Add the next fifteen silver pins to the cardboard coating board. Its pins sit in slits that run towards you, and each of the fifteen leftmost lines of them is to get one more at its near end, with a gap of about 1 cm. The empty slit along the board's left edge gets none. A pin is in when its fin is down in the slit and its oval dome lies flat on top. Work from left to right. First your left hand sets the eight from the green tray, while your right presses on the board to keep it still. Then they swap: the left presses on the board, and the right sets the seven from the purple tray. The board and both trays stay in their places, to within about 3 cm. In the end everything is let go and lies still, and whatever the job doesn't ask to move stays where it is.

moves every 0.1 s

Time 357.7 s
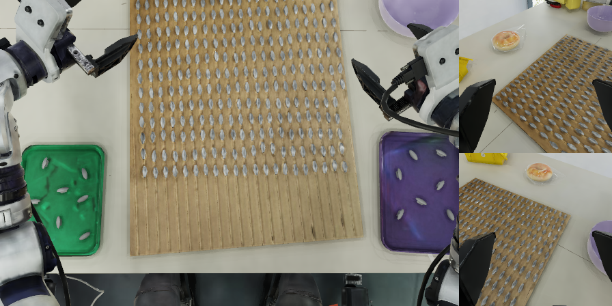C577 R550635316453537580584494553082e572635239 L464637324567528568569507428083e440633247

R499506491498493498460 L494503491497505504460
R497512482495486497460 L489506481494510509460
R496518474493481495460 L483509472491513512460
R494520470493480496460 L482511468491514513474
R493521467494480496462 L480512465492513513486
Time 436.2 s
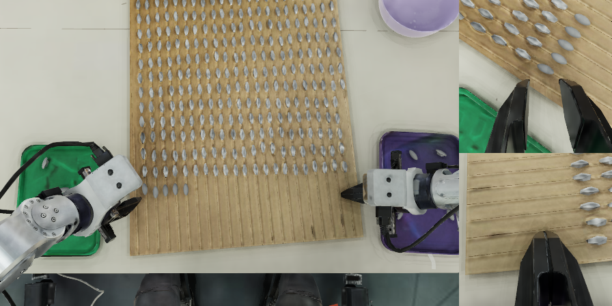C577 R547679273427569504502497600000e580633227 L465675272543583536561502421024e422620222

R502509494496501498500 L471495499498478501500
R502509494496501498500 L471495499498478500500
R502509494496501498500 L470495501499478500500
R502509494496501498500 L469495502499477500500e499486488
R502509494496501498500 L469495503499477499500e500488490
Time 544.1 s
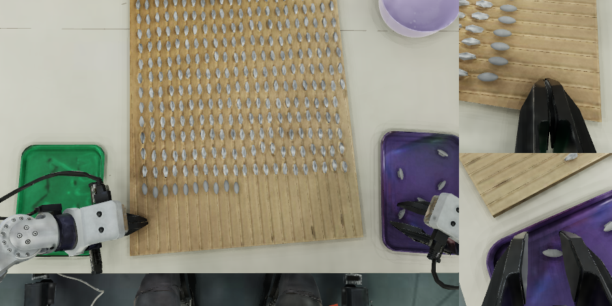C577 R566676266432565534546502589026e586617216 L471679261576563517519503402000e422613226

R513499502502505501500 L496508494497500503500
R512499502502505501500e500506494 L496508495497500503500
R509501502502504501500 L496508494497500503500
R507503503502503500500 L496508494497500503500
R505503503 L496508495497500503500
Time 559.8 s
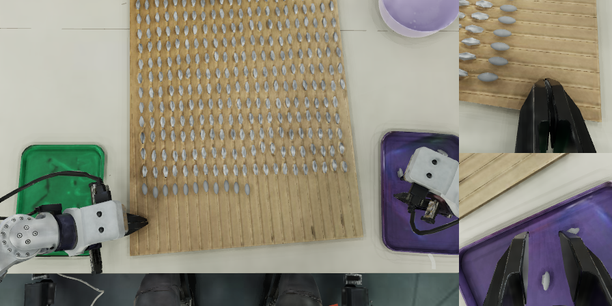C577 R569675276452585523546503589026e585611226 L471679261576563516519503402000e422613226

R532494509508509509500 L496508495497500503500
R529496508508509509500 L496508494497500503500
R528497507507509509500 L496508494497499503500
R518495507506506505500 L496508494497500503500
R516496506506506504500 L496508495497500503500
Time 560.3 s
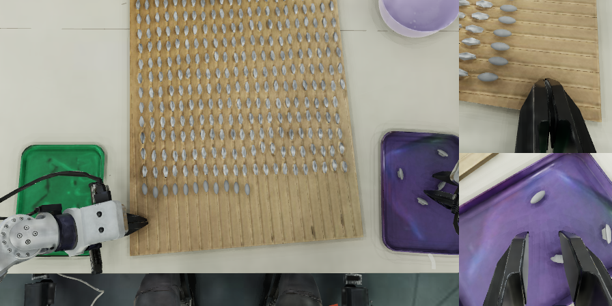C577 R580675278446577534556502583026e585616226 L471679261576563517519503402000e422613226

R514497504505506504500 L496508494497500503500
R515499504505506505500 L496508494497500503500
R513498504504505504500 L496508495497500503500
R512498504504505504500 L496508494497500503500
R511498503504504503500 L496508494497500503500
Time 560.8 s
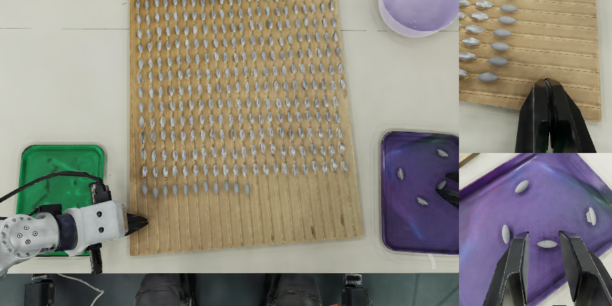C577 R585676278444572542562502579026e584621227 L471679261576563517519503402000e422613226

R507499502503503502500 L496508494497500503500
R505501501 L496508494497500503500
R502503501 L496508495497500503500
R502504501 L496508495497500503500
R502502501 L496508494497500503500
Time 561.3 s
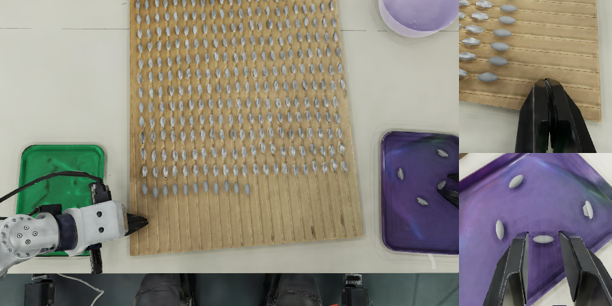C577 R586677278444570544563501578026e583624228 L471679261576563517519503402000e422613226

R501500501 L496508494497500503500
R501499502 L496508494497500503500
R500498502 L496508494497500503500
R500498501 L496508494497500503500
L496508495497500503500
L496508494497500503500
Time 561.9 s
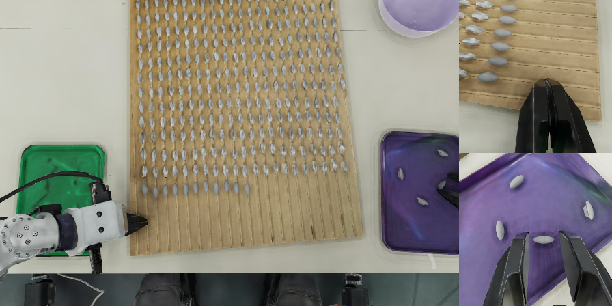C577 R586677278444570544563501578026e583625228 L471679261576563517519503402000e422613226

L496508494497500503500
L496508495497500503500
L496508495497500503500
L496508494497500503500
L496508494497500503500
L496508494497500503500
R501502501 L496508494497500503500
R501505500 L496508494497500503500
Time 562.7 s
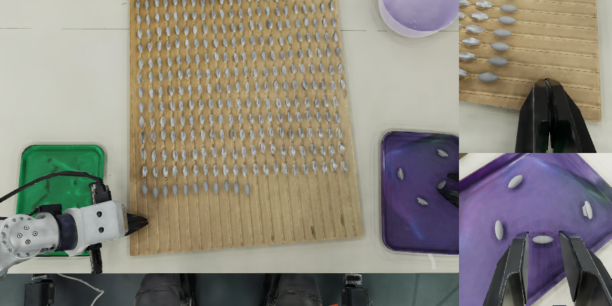C577 R586677279444570544563501577026e582625228 L471679261576563517519503402000e422613226

R502507500 L496508494497500503500
R501507500 L496508494497500503500
R500505500 L496508495497500503500
R501503500 L496508495497500503500
L496508494497500503500
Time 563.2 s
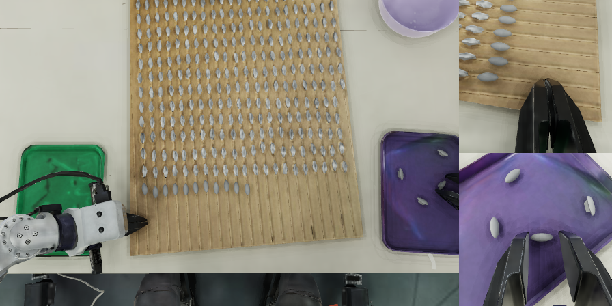C577 R586679279444570545564501577026e581628229 L471679261576563517519503402000e422613226

L496508494497500503500
L496508494497500503500
L496508494497500503500
L496508494497500503500
L496508495497500503500
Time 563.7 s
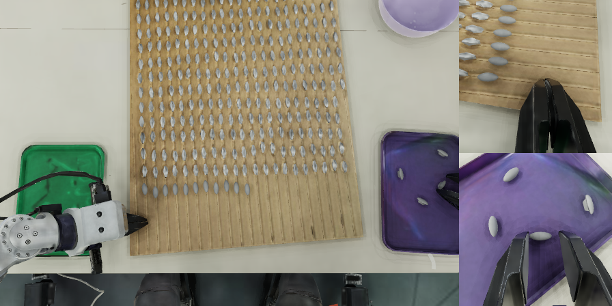C577 R587680279444570545563501577026e581628230 L471679261576563517519503402000e422613226

L496508495497500503500
L496508494497500503500
L496508494497500503500
L496508494497500503500
L496508495497500503500
L496508495497500503500
R499500500499500500485 L496508495497500503500
R499500500499500500485 L496508494497500503500
